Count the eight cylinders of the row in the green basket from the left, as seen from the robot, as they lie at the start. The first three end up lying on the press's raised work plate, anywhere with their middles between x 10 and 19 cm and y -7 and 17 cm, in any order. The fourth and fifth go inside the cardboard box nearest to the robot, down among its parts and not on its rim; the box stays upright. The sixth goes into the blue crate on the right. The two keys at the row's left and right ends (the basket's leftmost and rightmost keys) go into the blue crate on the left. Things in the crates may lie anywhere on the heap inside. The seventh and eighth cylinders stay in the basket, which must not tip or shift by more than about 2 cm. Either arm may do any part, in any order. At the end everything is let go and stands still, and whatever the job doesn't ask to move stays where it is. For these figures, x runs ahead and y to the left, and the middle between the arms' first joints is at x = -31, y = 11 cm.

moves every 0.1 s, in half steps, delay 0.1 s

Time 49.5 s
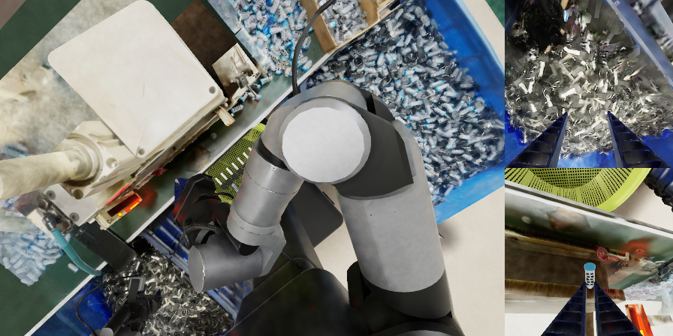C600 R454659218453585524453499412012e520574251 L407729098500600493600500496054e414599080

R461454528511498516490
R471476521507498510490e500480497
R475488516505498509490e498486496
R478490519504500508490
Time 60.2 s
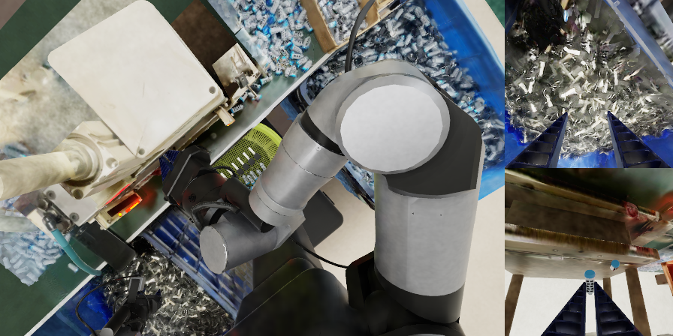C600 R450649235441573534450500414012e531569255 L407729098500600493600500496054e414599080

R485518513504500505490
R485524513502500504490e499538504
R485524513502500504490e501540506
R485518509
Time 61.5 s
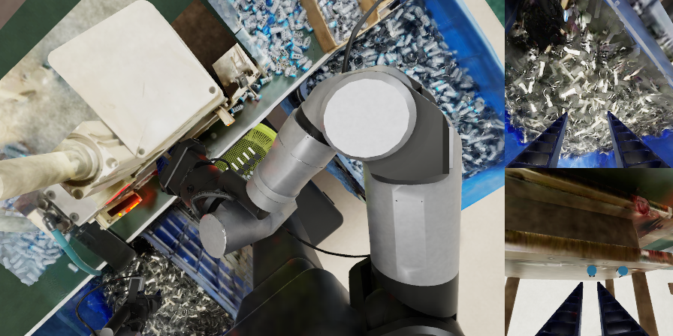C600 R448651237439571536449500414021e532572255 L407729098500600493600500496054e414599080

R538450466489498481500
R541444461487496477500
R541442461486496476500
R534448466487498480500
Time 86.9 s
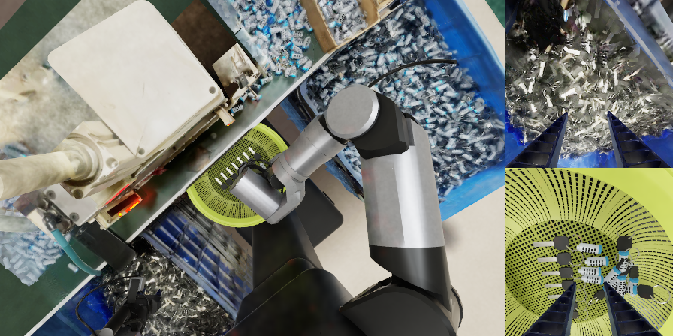C600 R501714208500600500565500424039e545610252 L407729098500600493600500496054e414599080

R503508502
R504506501
R504508501500502500500
R504510501500504500500
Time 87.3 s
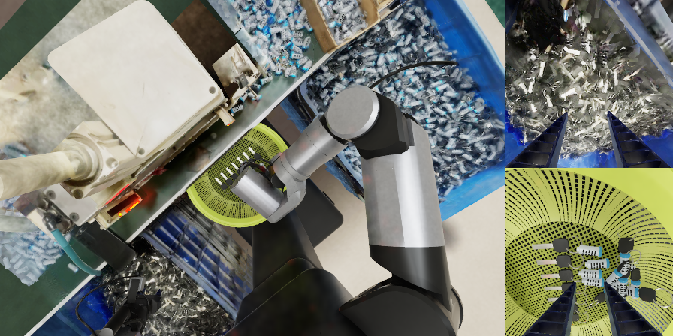C600 R501715209500600500565500424039e545611252 L407729098500600493600500496054e414599080

R504510501
R502510501
R501510498
R501506498
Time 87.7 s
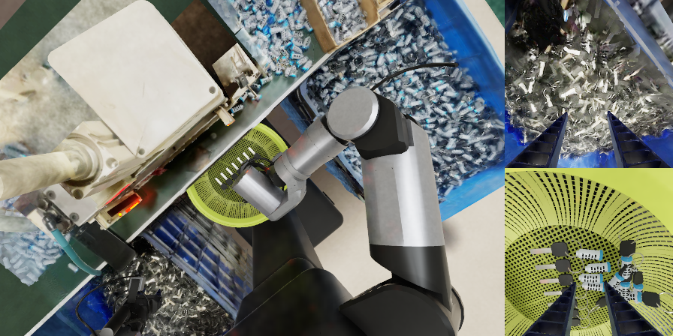C600 R502717209500600500563500422039e546612251 L407729098500600493600500496054e414599080

R500506497
R500510497
R501508498
R503506500
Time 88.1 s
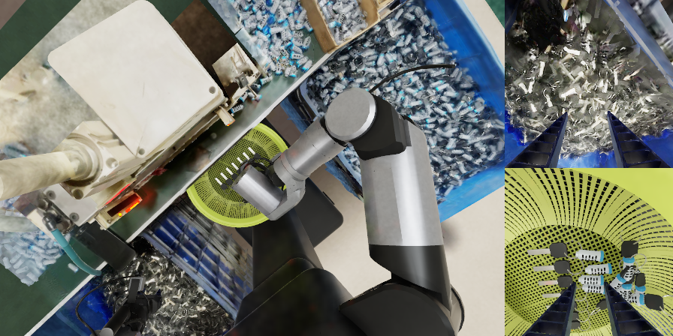C600 R501719209500600500563500422039e545613251 L407729098500600493600500496054e414599080

R501508498
R501510498
R501508498
R501508498
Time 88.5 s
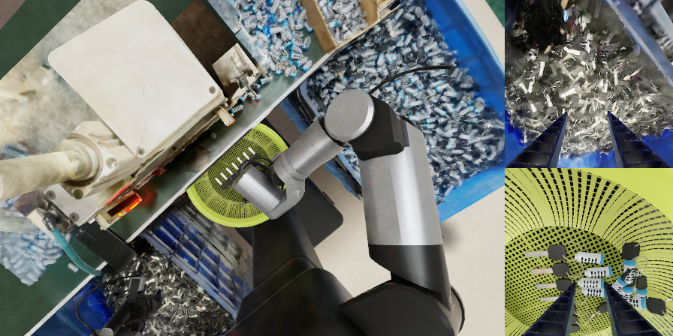C600 R502720209500600500563500422039e545613250 L407729098500600493600500496054e414599080

R501508498
R501508498
R501508498
R502508497
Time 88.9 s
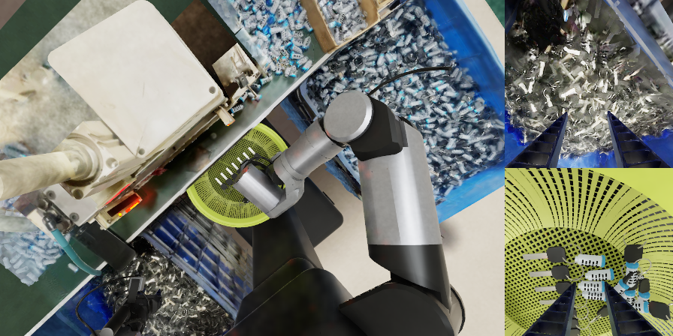C600 R502722209500600500563500422039e545614250 L407729098500600493600500496054e414599080

R501508498
R500500500
hold
R500498500
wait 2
R500498500500500500461
R500496500500500500461
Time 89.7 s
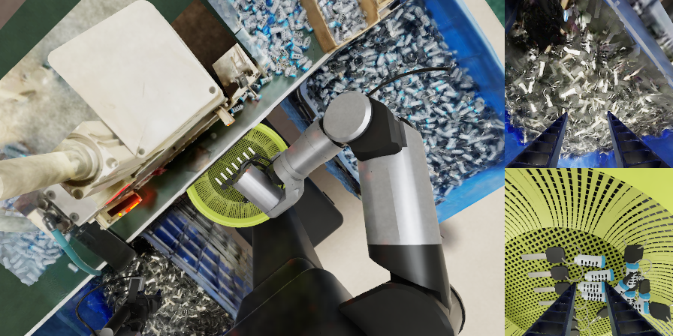C600 R502722209500600500563500422035e545614250 L407729098500600493600500496054e414599080

R500496500500500500469
R502498501500500500469
R502500501500500500469
hold
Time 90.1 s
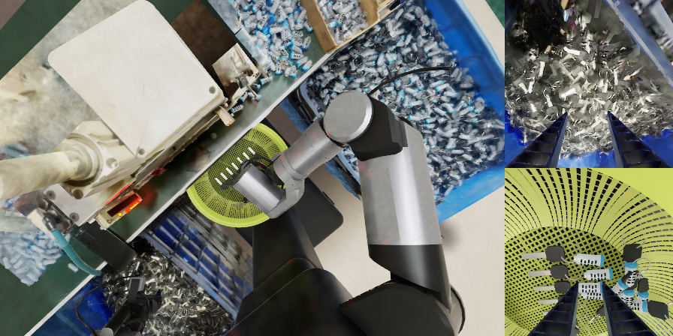C600 R502721209500600500563500423032e546613251 L407729098500600493600500496054e414599080

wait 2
R504474505
R507448508
R511440519502508501490
R517446523502518501490
R535448542500528500490
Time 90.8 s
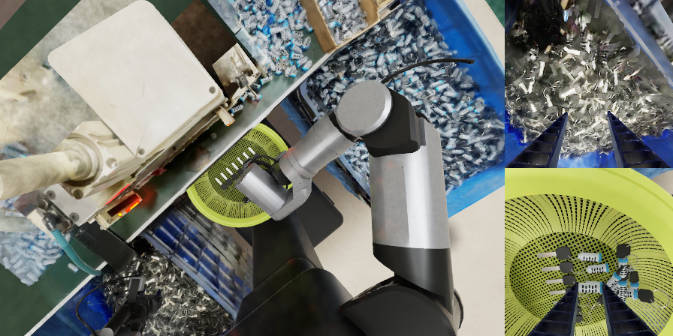C600 R504712212500600501560500420032e550607253 L407729098500600493600500496054e414599080

R545446553499532502490
R551446562499536502490
R552446557499536502490
R551444562500536500490
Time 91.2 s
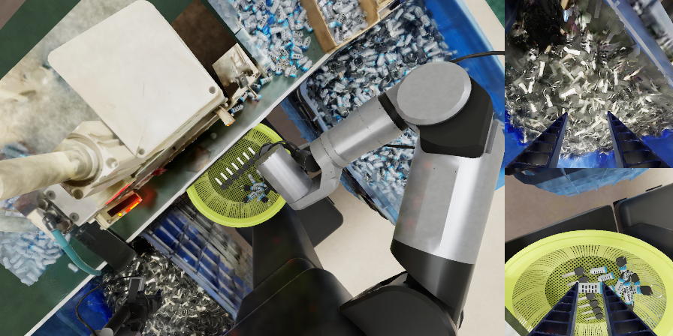C600 R516700225500600500535500406032e566592256 L407729098500600493600500496054e414599080

R552444560500534500490
R550444563502534501490
R551444562502536501490
R550444563502536501490
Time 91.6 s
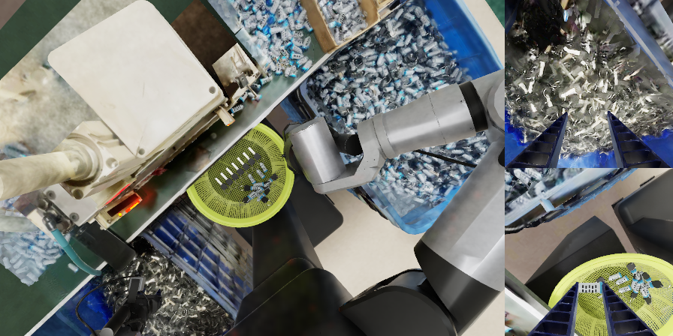C600 R527689238501600500509500400032e581577251 L407729098500600493600500496054e414599080

R551444565502536501490
R550444566502536501490
R550444569502536501490
R550444569502534501490
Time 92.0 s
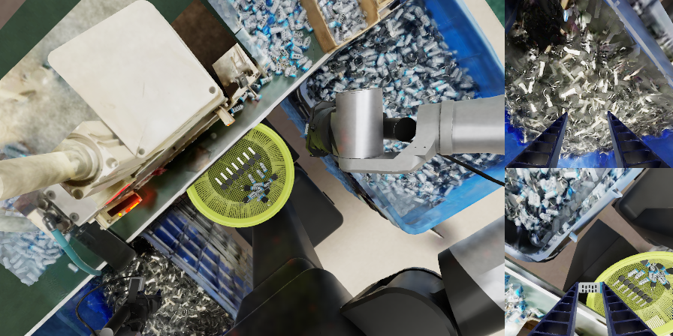C600 R537679248501600499487499401032e591565244 L407729098500600493600500496054e414599080

R550446569502534501490
R539456558502528501490
R530466546503522500490
R516482525503512500490
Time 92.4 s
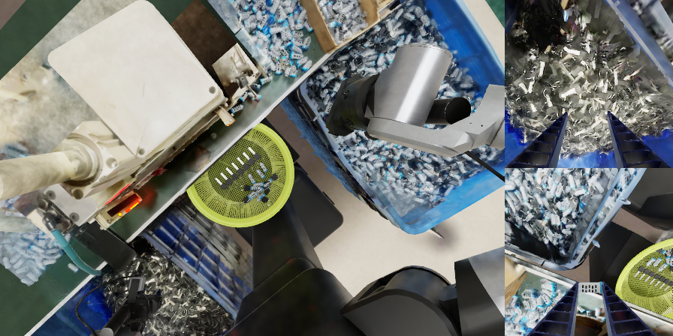C600 R547668261500600499464500407032e597557236 L407729098500600493600500496054e414599080

R504492511
hold
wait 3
R499504502499500502490e498502503
R499518502495500504490e493510512
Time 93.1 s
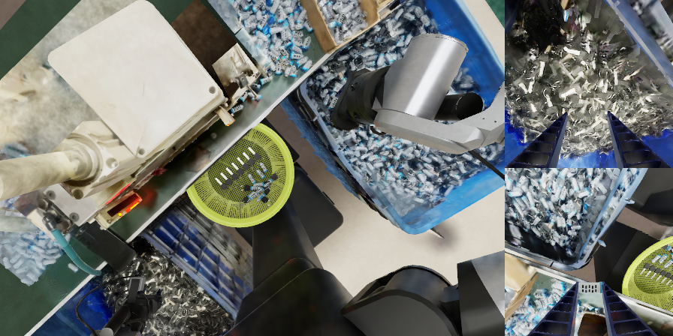C600 R548667262500600500462500407032e598556235 L407729098500600493600500496054e414599080

R500540507489500504490e487520523
R503560510486500505490e479532534
R509576517486502505490e476542537
R519592522488504506490e475552539
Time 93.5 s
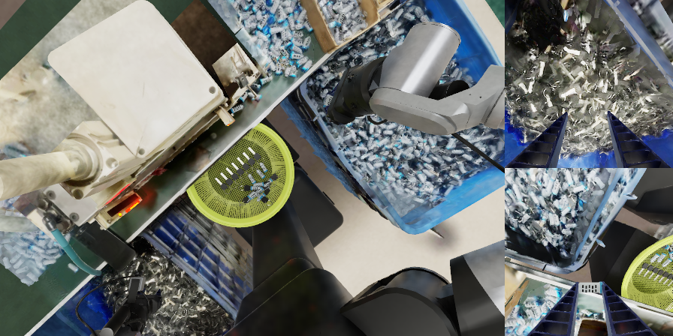C600 R547676264496600493463492407032e595561240 L407729098500600493600500496054e414599080

R529606528491506505490e474562538
R545614530496506502490e474572533
R558620532e476576527
R570620531505504496490e478580519
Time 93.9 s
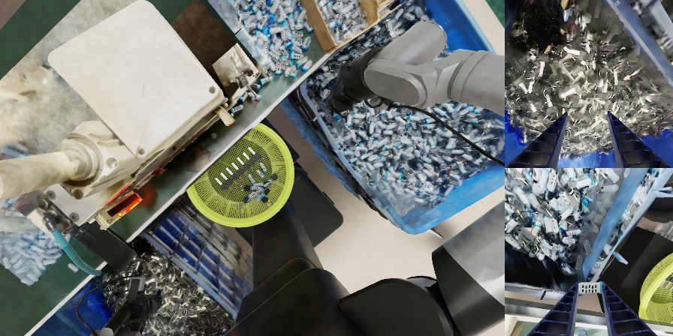C600 R553700270491599488462486409032e589576247 L407729098500600493600500496054e414599080

R581616529510504493490e481580511
R587604524510502490490e485576503
R587592519511498489490e488570499
R578574517511498489490e492558494
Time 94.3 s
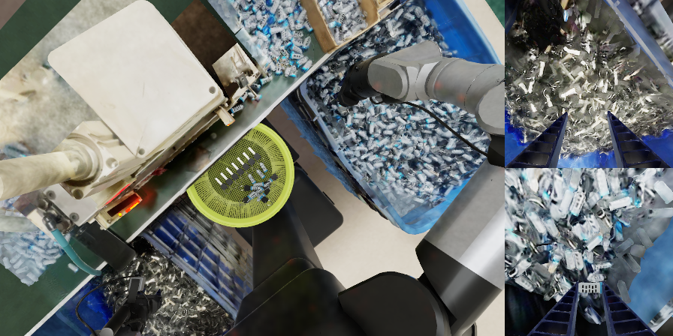C600 R568721276495600497461495408032e586590249 L407729098500600493600500496054e414599080

R562554508507498490490e495544494
R539530505505498494490e496526495
R520512500e498510499
R507504498
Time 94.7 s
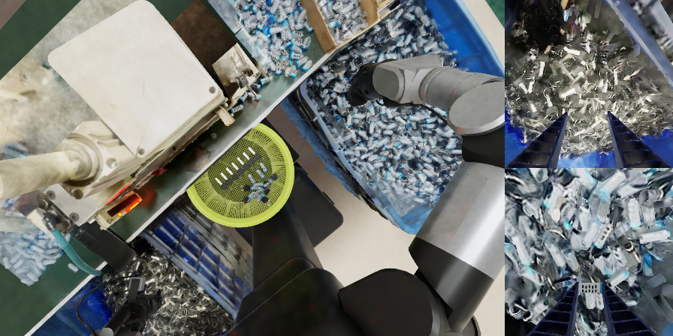C600 R577728278500600500462500407032e585597248 L407729098500600493600500496054e414599080

R502504497
hold
hold
hold
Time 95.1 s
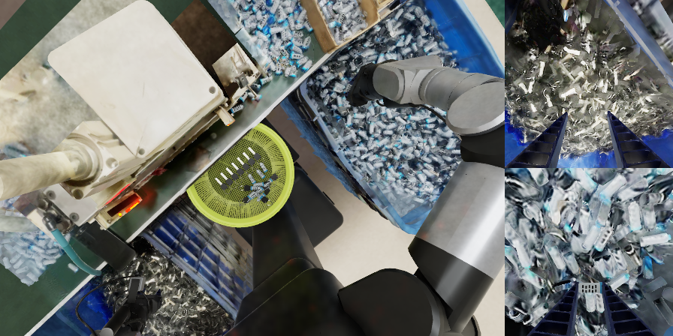C600 R577728277500600500462500407032e585597248 L407729098500600493600500496054e414599080

hold
hold
R500500500500500500514
R500500500500500500508
R500500500500500500506
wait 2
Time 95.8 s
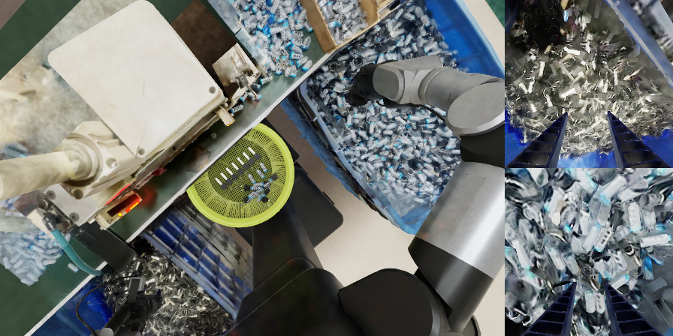C600 R577728277500600500462500407039e585596248 L407729098500600493600500496054e414599080

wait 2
R500472500
R500446500
R499414502500500500482
R493398492500500500482
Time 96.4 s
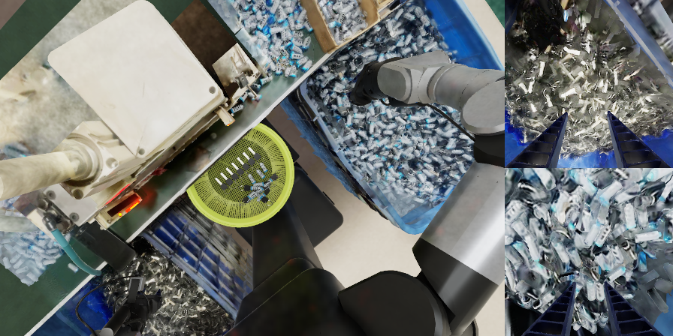C600 R577719278500600500462501407032e587587248 L407729098500600493600500496054e414599080

R486390489500500500490
R477392480e540412465
R456402471e538428461
R438410465
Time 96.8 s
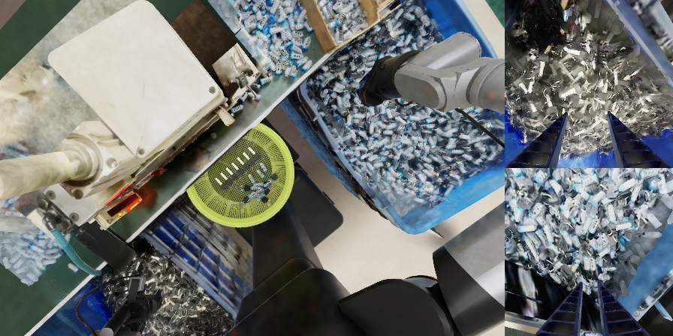C600 R574697275502600501461501408022e593569244 L407729098500600493600500496054e414599080

R420424456
R417430457
R414434451
R414434454
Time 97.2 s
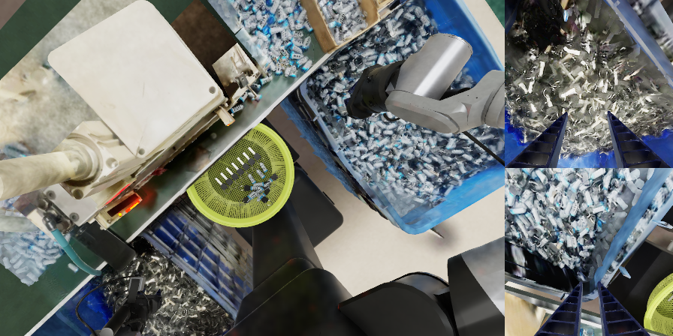C600 R560684267501600500461501408022e596561239 L407729098500600493600500496054e414599080

R423440459
R434446467
R463470482
R488490496
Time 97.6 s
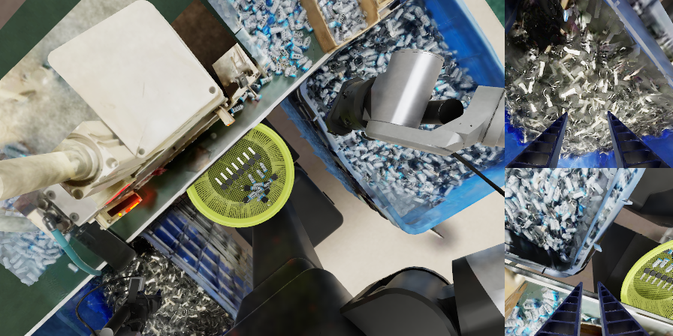C600 R546673259500600500462500408022e596559238 L407729098500600493600500496054e414599080

hold
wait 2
R501500498e500500500
R495504491498504499500e495506506
R486510482494506498500e489512514
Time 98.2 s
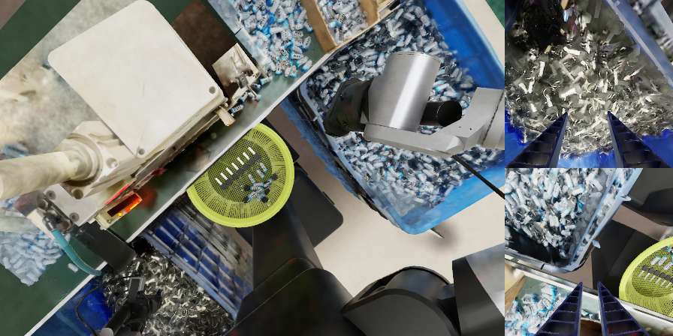C600 R545673258500600500461500408022e596559238 L407729098500600493600500496054e414599080

R476516472492508497500e482520524
R470518467494510495500e477526530
R466520459493510492500e472530534
R463520456493512492500e466534534
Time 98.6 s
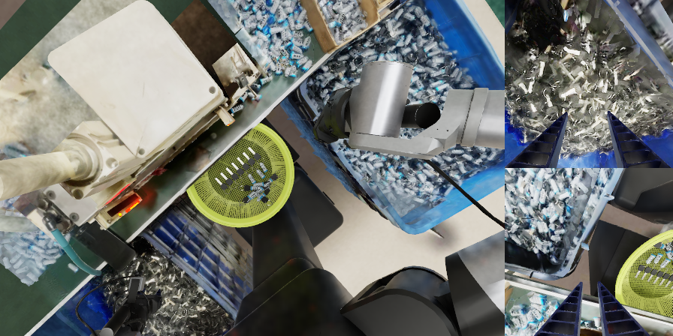C600 R541676252504600495454498411022e592563243 L407729098500600493600500496054e414599080

R460518457496512492500e462534534
R460518457498514493500e459534534
R460516457499514492500e456536531
R463514459500512493500e452536529
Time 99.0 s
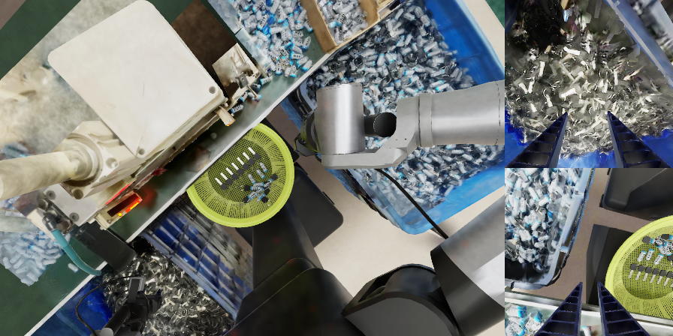C600 R534680244510599492444499417022e585570249 L407729098500600493600500496054e414599080

R461510462504512495500e453532525
R466508466504512495500e453530522
R469508468504510495500e455528519
R472506474505510496500e461524515
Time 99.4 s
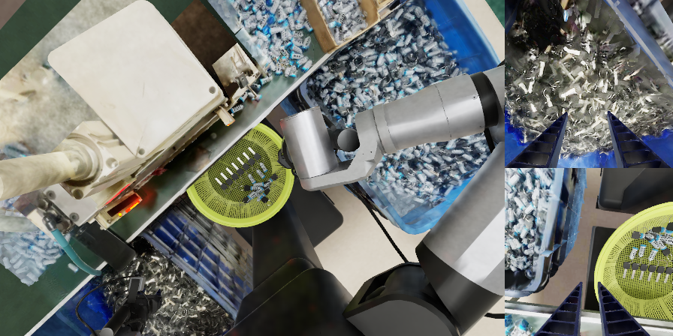C600 R527682237513599493436503423022e575576254 L407729098500600493600500496054e414599080

R476502479504508498500e467520510
R482502484503504500500e477514507
R486500492e486508505
R494500495e493502502
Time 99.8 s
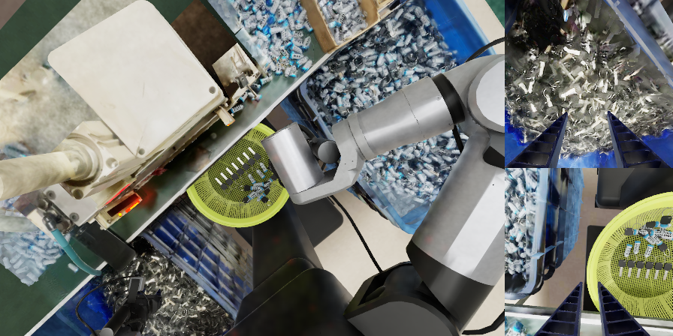C600 R523683233514599495432506427022e570580256 L407729098500600493600500496054e414599080

hold
hold
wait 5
R496508499502502501500e493508502
R485530493504504501500e476532504
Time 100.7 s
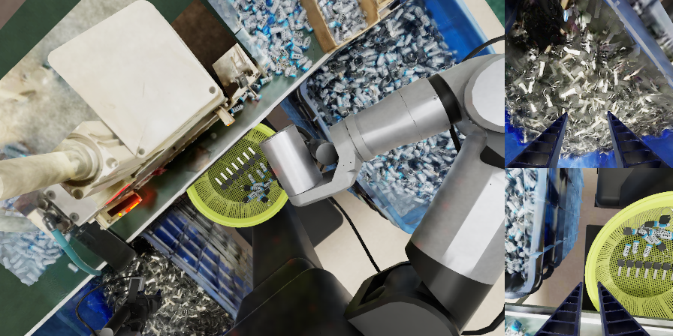C600 R522683233514599496432506427022e568582257 L407729098500600493600500496054e414599080

R475560480506508499500e456566504
R462584464506512499500e443596499
R450596444506516505500e438614485
R439596425505520509500e440622469
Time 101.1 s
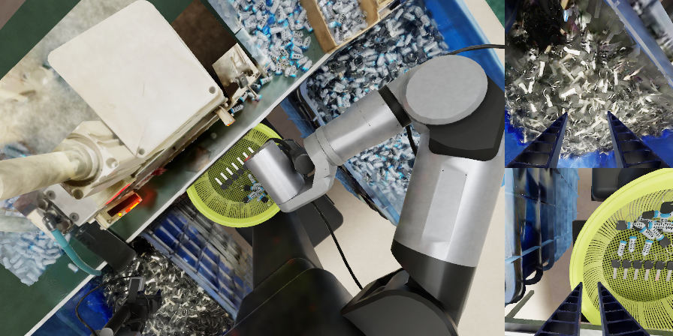C600 R513699226511599500425508434022e558598255 L407729098500600493600500496054e414599080

R438586410501522511500e446618456
R442570408500522513500e457604447
R454550422499518512500e469580451
R473530449498512506500e483548467
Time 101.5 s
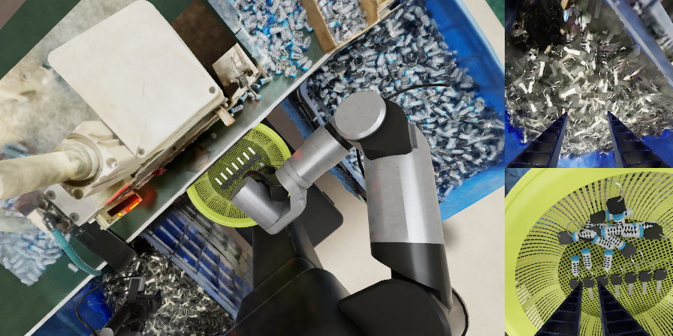C600 R501713208501600500416501445022e548618248 L407729098500600493600500496054e414599080

R491512483500506503500e495518486
hold
hold
R503500502
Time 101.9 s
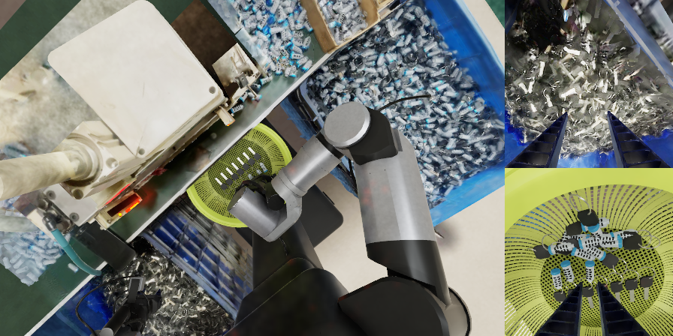C600 R499715205499600500415500448022e547622245 L407729098500600493600500496054e414599080

R503500502
R502504501
R503508500
R501510498
R498508496e477486507
R497508498500498500500e473482509
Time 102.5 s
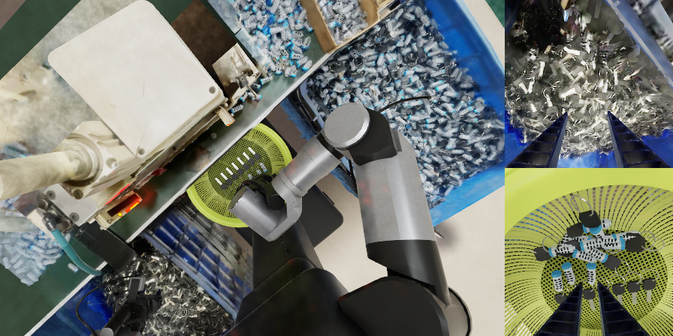C600 R500716205500600500415500448022e546622245 L407729098500600493600500496054e414599080

R498508503
R500510500
R498506499
R498508499e485492503
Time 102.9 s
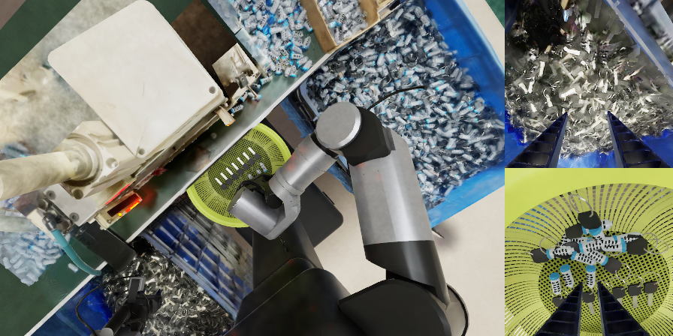C600 R499718205500600500415500447022e543620246 L407729098500600493600500496054e414599080

R500510500e482490504
R498506503
R500506500
R498508499
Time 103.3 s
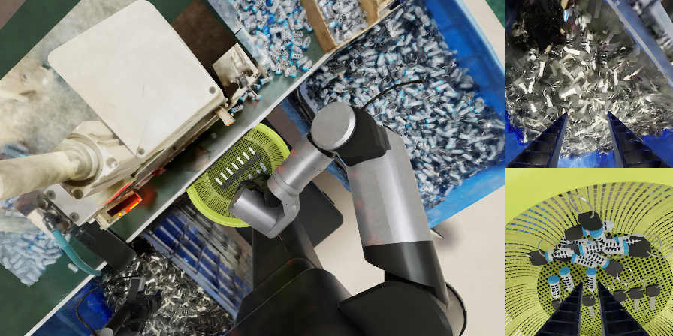C600 R499719205500600500415500447022e541620246 L407729098500600493600500496054e414599080

R498508499
R498508499
R498508499e489494501
R500506500e488494503
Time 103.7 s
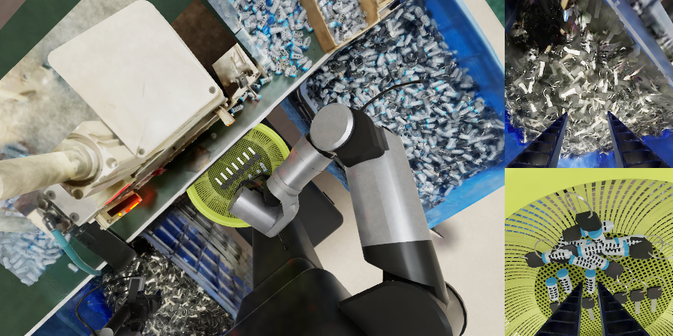C600 R499721205500600500415500447022e541620246 L407729098500600493600500496054e414599080

R499502502500498500478
R500502500500498500478
R499500502500500500489
R497500500500500500489
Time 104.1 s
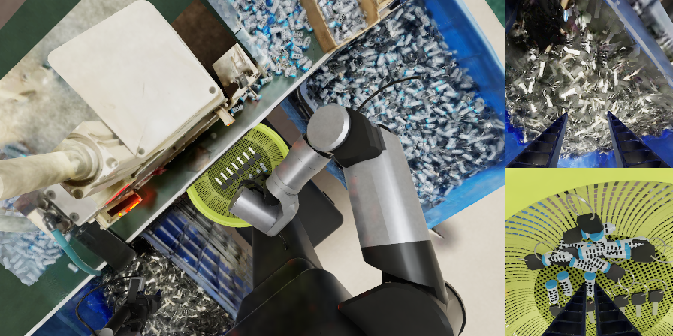C600 R499721205500600500415500447012e540618247 L407729098500600493600500496054e414599080

R497500500500500500489
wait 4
R502474504
R505446509
R518428539502500501490
R531426562504502501490
R540430579506502502490
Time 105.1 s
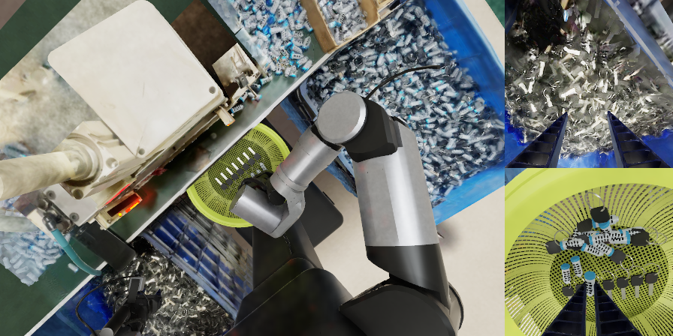C600 R504709212501600501415501447012e545609252 L407729098500600493600500496054e414599080

R541434577506502502490e559410535
R543438581e563406526
R545438580504502501490
R547438584504504501490
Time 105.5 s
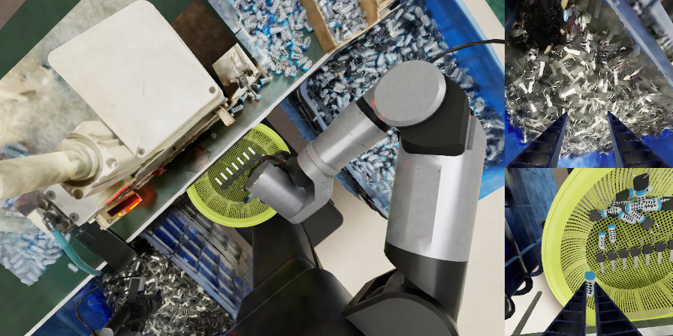C600 R511697226500600504415502448012e557593257 L407729098500600493600500496054e414599080

R545438580504502501490
R541438585506504502490
R542438583506504502490
R542436583506504502490
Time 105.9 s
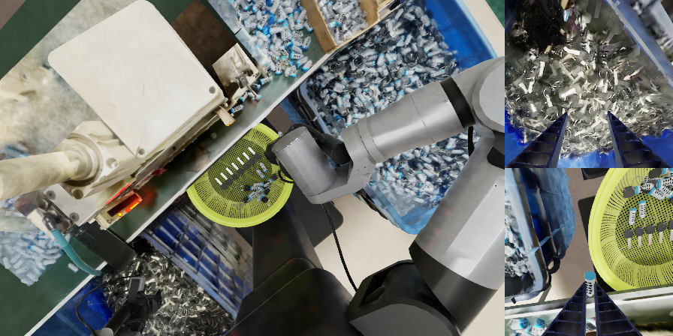C600 R521685243500600507414503449012e573577255 L407729098500600493600500496054e414599080

R542436583506504502490
R541438587507504500490
R543438589507504500490
R543436589506504502490
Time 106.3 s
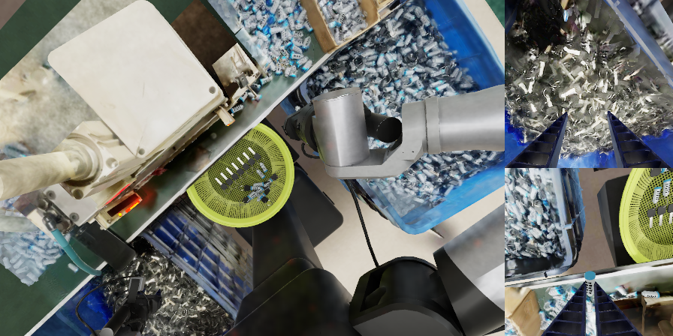C600 R530673259500600510413505450012e587565247 L407729098500600493600500496054e414599080

R544436590506506502490
R543436589509506502490
R546436588509506502490
R547438584506504502490
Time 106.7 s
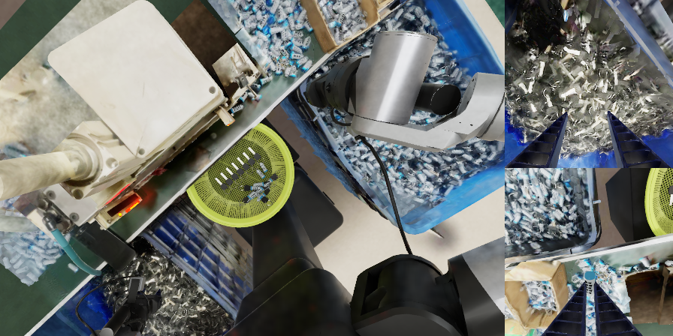C600 R540658278499599514412506452012e595559239 L407729098500600493600500496054e414599080

R547438584506506499490
R536450568506506499490
R527462554
R518480526
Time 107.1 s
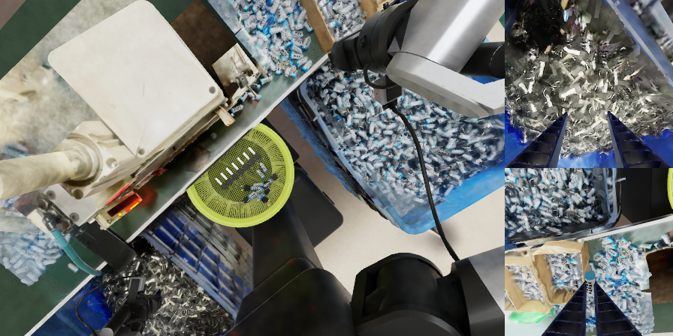C600 R546649291499599516412507454012e597557236 L407729098500600493600500496054e414599080

R507490510
hold
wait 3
R501502506e499500502
R500506520e491504511
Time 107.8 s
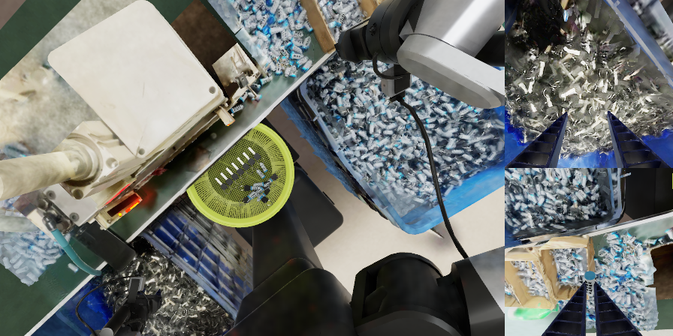C600 R548648293499599517411507454012e597557236 L407729098500600493600500496054e414599080

R496514538500498500490e480508523
R493524555501496498490e470514532
R493534565e464522540
R492542572502498501490e460532542
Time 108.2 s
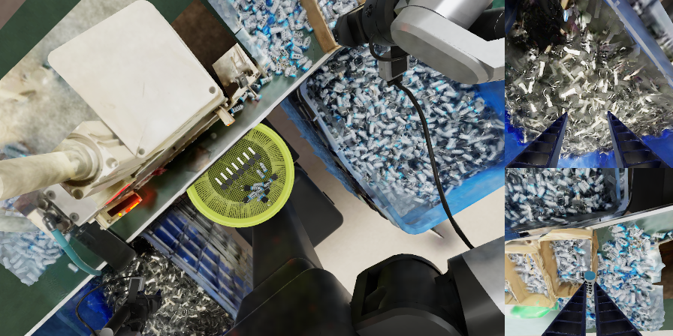C600 R546651304499598518412508452012e592561242 L407729098500600493600500496054e414599080

R498556572e458542541
R502564570e458552541
R505574562e459560537
R513578555e462562529
